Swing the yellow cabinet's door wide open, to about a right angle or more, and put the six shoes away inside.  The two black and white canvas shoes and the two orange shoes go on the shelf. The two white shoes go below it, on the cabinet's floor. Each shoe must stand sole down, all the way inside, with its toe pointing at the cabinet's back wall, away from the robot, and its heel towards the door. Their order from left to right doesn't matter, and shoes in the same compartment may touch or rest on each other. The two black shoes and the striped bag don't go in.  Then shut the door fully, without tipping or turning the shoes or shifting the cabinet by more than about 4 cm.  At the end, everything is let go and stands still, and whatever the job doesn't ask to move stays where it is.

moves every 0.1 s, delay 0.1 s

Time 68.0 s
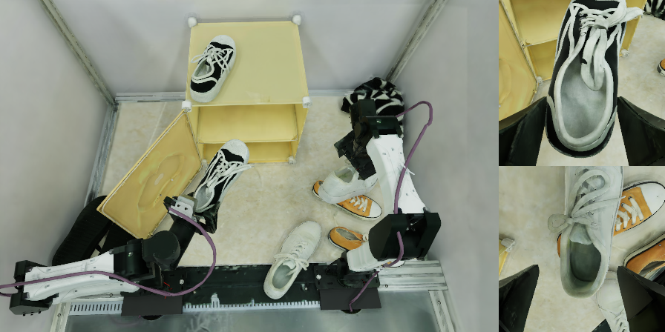C562 R582699357531592522549504413086 L472684327536503593593495465070

R504503500 L483509510497490503490
R505503500 L485509508497492503490
R505503499 L489509506497494503490
R505503499 L490510505497495503490
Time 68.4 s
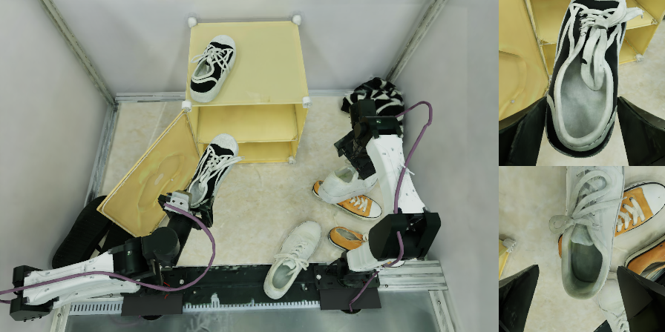C562 R582699357531592522549504413086 L467684330527503596596494473070

R505503499 L490510505497495503490
R505503499 L489510505498494504490
R505503499 L490510505498494504490
R505503499 L492510503498496504490
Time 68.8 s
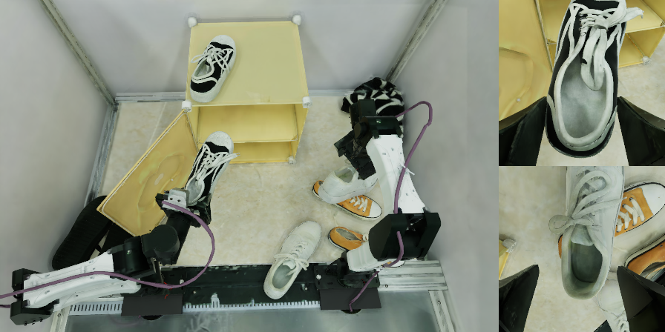C562 R582699357532592522549504413086 L465684332523503597597494478070

R504503499 L494510502497497504490
R502503499 L496510501497498504490
R501503499 L497510500497499504490
R501503499 L497510500497499504490
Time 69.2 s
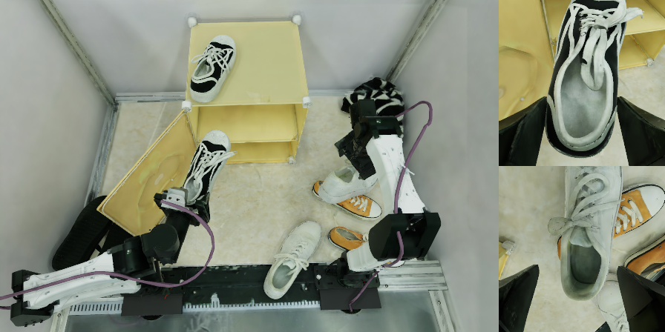C562 R583699357533592522549504413086 L464684332521503598598494480070

R501503499 L497510500498499504490
R501503499 L497510500498499504490
R501503499 L497509500498499504490
R501503499 L497509500498499504490
R500503499 L497510500498499504490
R500503499 L497509500498499504490
R500503499 L497510500498499504490
R501503499 L497509500498499504490
R500503499 L497510500498499504490
R500503499 L497509500498499504490
R500503499 L497509500498499504490
R500503499 L497509500498499504490
R500503499 L502511510496498504490
R500502499 L506513521495496504490
L513515533494495504490
L521515538493497502490
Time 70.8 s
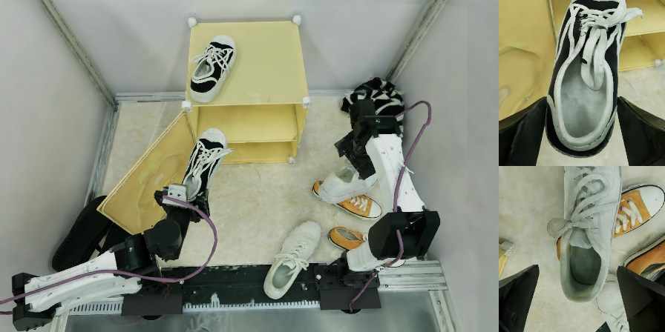C562 R583700358533592521549503413086 L462685336515506599599496486070

L526511536494499499490
L526506537496500496490
L524502538497500495490
L520498538498499494490
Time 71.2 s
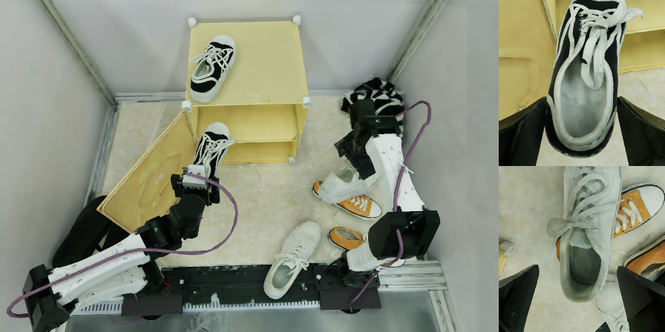C562 R583700358533592521549502413086 L467692349507515599600502492070

L518497541499498494490
L517498542500498494490
L514499536500499495490
L512499537501498495490
